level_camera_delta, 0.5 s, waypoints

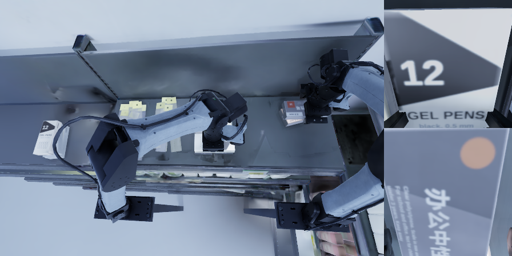R 350 654 334, 0 99 12, -4 12 -99, 96. L 9 651 219, 1 100 0, -3 0 -100, 58. Camera 710, -9 92 39, 99 10 0

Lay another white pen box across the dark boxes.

R501505500500500500482 L494506495498500502513
